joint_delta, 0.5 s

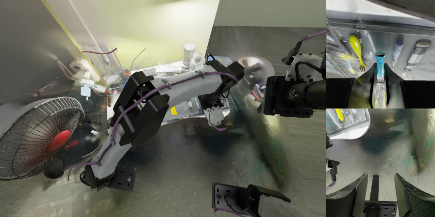R joints -5 71 67 -58 -3 -7, 268 -269 183, 48 1 -88, 4 -100 1, 45. L joints -48 136 115 -61 -3 111, 371 -99 34, 13 -7 -99, -36 93 -11, 11. Camera 54 -2 564, 42 13 -90, 15 -99 -8

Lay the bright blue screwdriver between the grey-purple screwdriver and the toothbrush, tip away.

R500500500500500500499 L498515491528500495489
